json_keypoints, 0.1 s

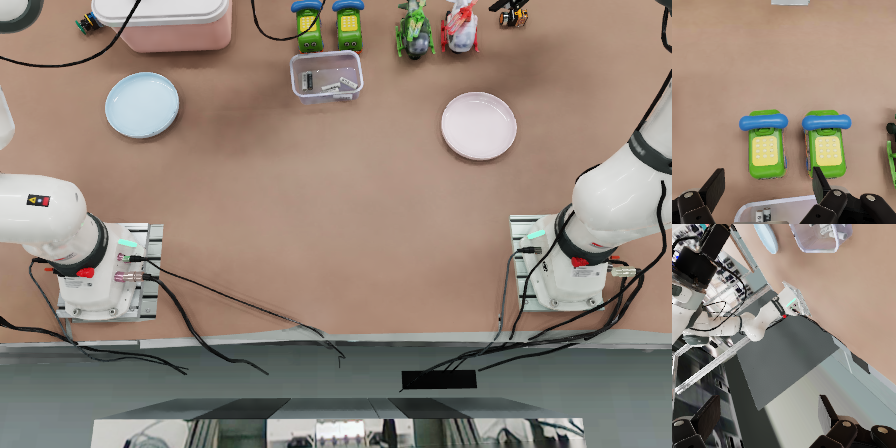R 439 -316 318, -58 81 -12, -44 -42 -79, 89. L 557 33 192, 36 1 -93, -1 -100 -1, 82. Camera -242 -14 1030, 28 0 -96, -2 -100 -1
{"right": {"points": [508.5, -413.1, 332.2, 463.1, -292.9, 361.5, 415.7, -338.9, 275.3]}, "left": {"points": [514.3, 31.7, 303.7, 557.1, -18.4, 191.1, 557.8, 83.9, 192.3]}}

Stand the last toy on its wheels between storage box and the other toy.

{"right": {"points": [508.4, -413.0, 332.2, 463.2, -292.8, 361.7, 415.5, -338.9, 275.2]}, "left": {"points": [507.6, 41.3, 307.5, 545.9, -7.4, 192.7, 547.7, 94.8, 195.5]}}
